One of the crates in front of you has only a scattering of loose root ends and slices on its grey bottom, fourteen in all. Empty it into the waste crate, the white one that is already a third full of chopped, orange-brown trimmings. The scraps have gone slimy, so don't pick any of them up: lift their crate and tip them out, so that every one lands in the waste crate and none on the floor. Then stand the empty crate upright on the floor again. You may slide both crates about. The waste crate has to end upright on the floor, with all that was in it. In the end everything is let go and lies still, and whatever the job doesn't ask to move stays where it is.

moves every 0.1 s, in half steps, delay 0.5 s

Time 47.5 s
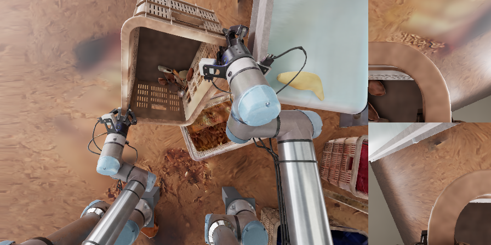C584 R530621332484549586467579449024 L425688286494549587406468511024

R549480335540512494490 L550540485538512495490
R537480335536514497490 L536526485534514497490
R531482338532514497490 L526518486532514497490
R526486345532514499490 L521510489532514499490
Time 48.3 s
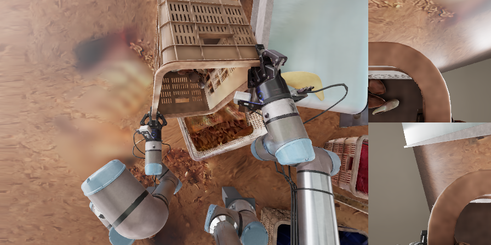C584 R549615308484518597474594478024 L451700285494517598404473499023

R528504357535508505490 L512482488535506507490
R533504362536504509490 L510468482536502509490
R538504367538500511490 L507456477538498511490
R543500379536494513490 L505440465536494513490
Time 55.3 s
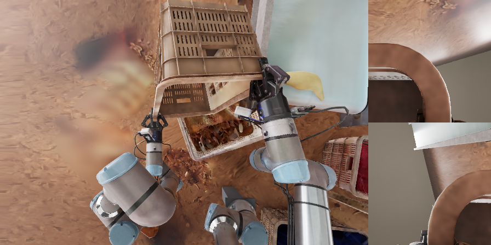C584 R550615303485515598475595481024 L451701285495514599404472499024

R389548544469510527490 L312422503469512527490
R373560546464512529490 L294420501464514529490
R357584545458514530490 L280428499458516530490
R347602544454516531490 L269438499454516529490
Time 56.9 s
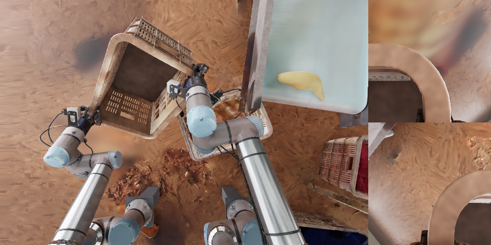C584 R497662317491567573440555442023 L372695286501569572421456543023

R379718501439510501490 L367636503441508500490
R381720499439508501490 L371640504441508500490
R388724496439508501490 L380648505441508500490
R394728495439508501490 L386652506441508500490
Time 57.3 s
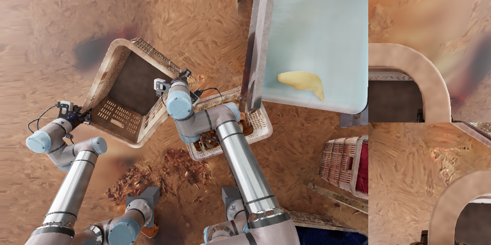C584 R483684318492581558436540434023 L357707286502583555424465555023

R408724493441508500490 L398656509443508500490
R418720494445508498490 L411658511445506500490
R437702497451506499490 L429648512451506499490
R451684499457506498490 L443638514457504498490
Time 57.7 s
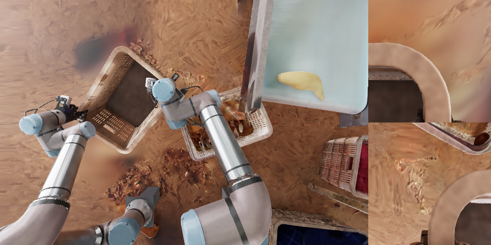C584 R466713319493594534433520428024 L339726287503595531426481565024

R466654503467504499490 L462618514467502499490
R478630503473502498490 L474600514474502500490
R487602506482502499490 L481580511482500501490
R493582507486502498490 L490564512486500500490
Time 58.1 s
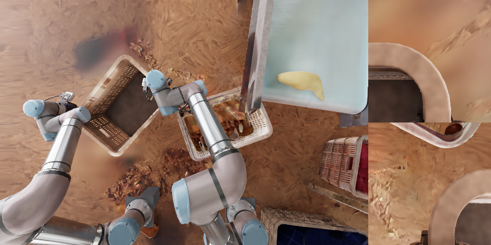C584 R455739318493599511431503427024 L327744288503600508428497570023

R497564507490502499490 L494550511490500499490
R501552506492500499490 L495540511492500499490
R501538504 L497528507
R502528502 L498520500
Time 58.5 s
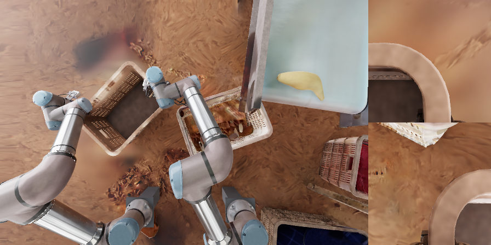C584 R451757319493600498430494428023 L322758289504600494429507570023

R502516502 L500512500
R500500500500500500490 L500500500500500500490
R500500500
L502498500
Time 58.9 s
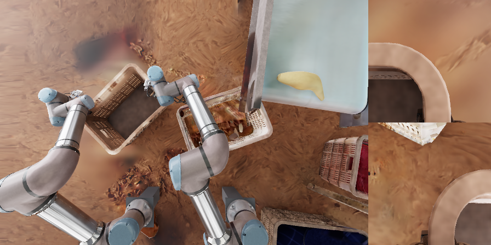C584 R450764320494600494430491429024 L321764291504599490429510570024

L504498501
L504498501
L507496503
L507494505
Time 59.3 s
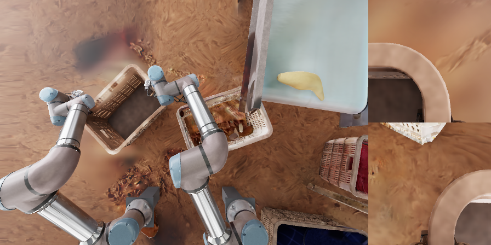C584 R450765320494600493430491429024 L322764291504599489429510570024

L507494503
L505494503
L505496503
L505496503
L505496503
L505496503
R498500500500500500540 L505496503500500500540
R498500500500500500540 L505496503500500500540
R498500500500500500540 L503496504500500500540
R498500500500500500540 L503496504500500500540
R500500500500500500540 L501496504500500500540
R500500500500500500540 L500498502500500500538
R502500500500500500524 L500498502500500500524
R502500500500500500523 L500500502500500500524
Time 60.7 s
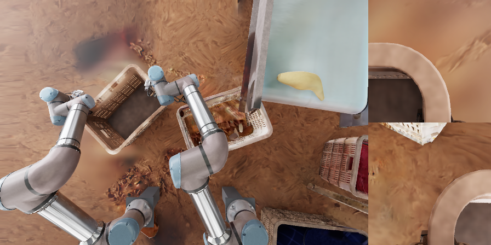C584 R450765320494600493430491429031 L322764291504599489430510570034

R502500500500500500517 L500500500500500500514
hold
hold
hold
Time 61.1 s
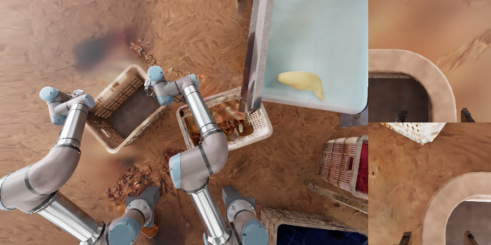C584 R450765320494600493430491429067 L322764291504599489430510570069

hold
hold
hold
hold
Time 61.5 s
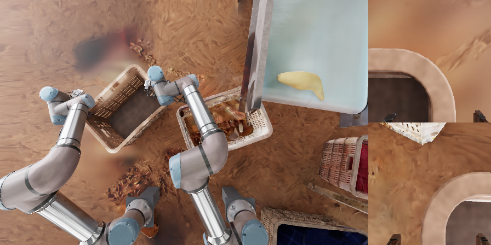C584 R450765320494600493430491429087 L322764292504599489430510570088

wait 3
R498490500 L500488500
R498478500 L500476500
R500444500 L500444500
R500414500 L502416500
R509372495 L503378495
R519338489 L505346495
R543318476 L512334486
R565308462 L519330479
R592314448 L528344468
R612320435 L533360459
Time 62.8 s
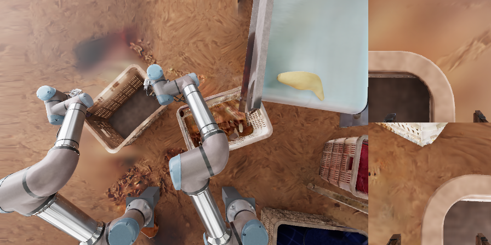C584 R450760320494600493430491429087 L322758291504599489430510570088

R629336425 L538384452
R640350419 L541400450
R640372419 L541422450
R634388422 L540436452
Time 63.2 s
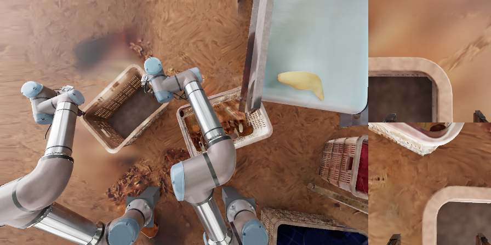C584 R455736317494600494430491429087 L323737290504599489430510570088

R617410431 L536452456
R602428439 L531464463
R578448452 L524474472
R560462465 L519482479
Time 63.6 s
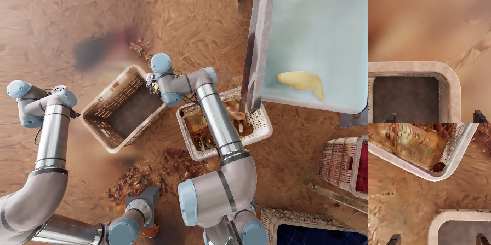C584 R469718310494600494430491429087 L327725285504599489430510570088

R539476476 L512490486
R522486487 L507494493
R513494492 L505496495
R505498495 L504498497
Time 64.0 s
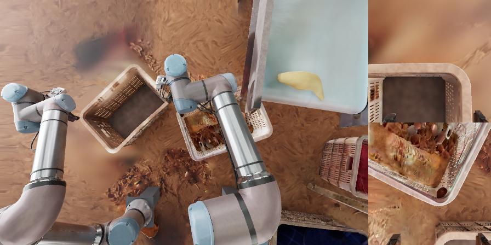C584 R485706301494600494430491429087 L332718279504599489430510570088

R504500497
hold
hold
hold
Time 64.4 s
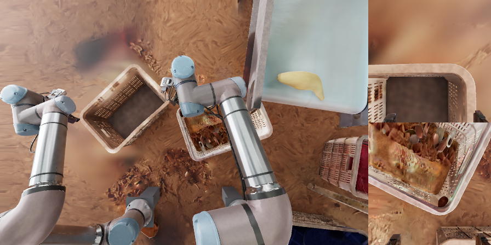C584 R489703299494600494430491429087 L333716278504599489430510570088

hold
hold
hold
hold
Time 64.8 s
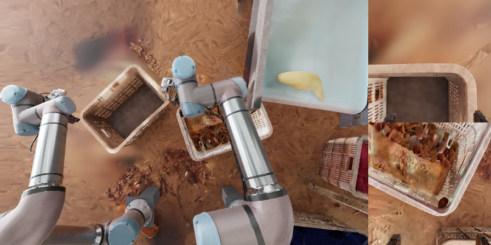C584 R489702298494600494430491429087 L333716277504599489430510570088

hold
hold
hold
hold
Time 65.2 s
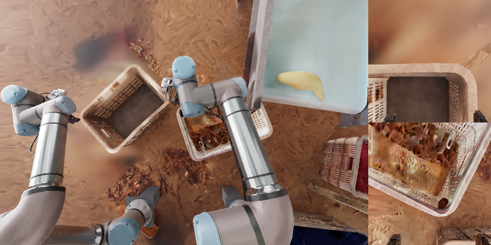C584 R489703298494600493430491429087 L333716277504599489430510570088

hold
hold
hold
hold
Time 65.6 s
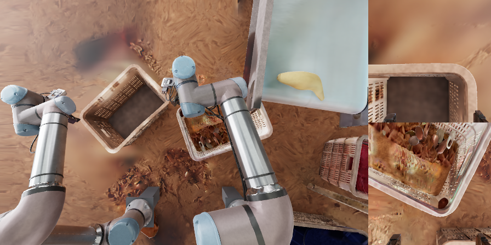C584 R489703298494600493430491429087 L333716277504599489430510570088

done
